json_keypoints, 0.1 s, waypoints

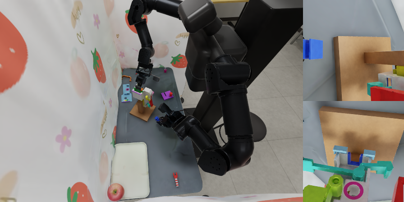R 365 -83 117, 38 55 -74, 29 69 66, 14. L 224 145 60, 53 -35 -77, -60 -80 -5, 17. Camera 323 575 956, -5 -56 -83, -100 10 0
{"right": {"points": [319.8, -149.1, 206.1, 360.4, -94.6, 105.8, 370.4, -70.9, 128.6]}, "left": {"points": [160.9, 187.1, 152.6, 213.4, 130.1, 59.1, 235.5, 159.7, 60.8]}}

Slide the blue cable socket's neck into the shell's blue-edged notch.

{"right": {"points": [343.2, -138.8, 224.2, 372.9, -97.4, 114.3, 381.8, -70.4, 132.0]}, "left": {"points": [140.2, 127.4, 135.4, 211.7, 67.1, 59.6, 223.3, 83.4, 60.2]}}
